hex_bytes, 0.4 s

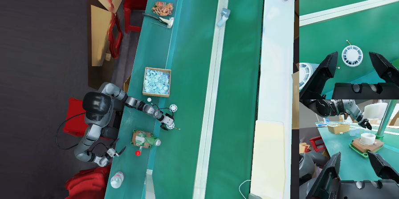R -192 1376 -20, 70 10 71, 71 0 -70, 66. L 151 1377 108, 65 64 -40, -52 -1 -85, 75. Camera 1432, 0 98 21, 100 0 0

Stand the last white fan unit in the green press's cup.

8008008008008008002C16847674F4720B218910B8
